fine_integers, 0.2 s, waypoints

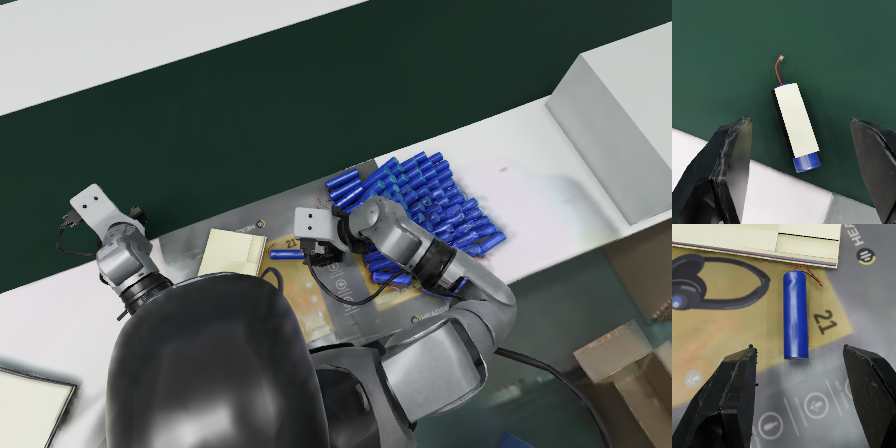R 251 -84 51, 24 63 -74, 93 -36 -1, 47. L 420 213 49, 67 25 -70, 36 -93 0, 56. Camera 8 -55 764, 35 -12 -93, -36 -93 -2
25116,-8439,5101,-21484,-14689,-8190,4671,41997,21344,4895,-27307,-5125,-11430,5609

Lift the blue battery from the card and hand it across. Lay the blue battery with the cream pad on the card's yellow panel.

25469,-7624,3466,-21434,-14623,-8170,3806,41944,21475,3186,-27292,-5206,-11348,5516
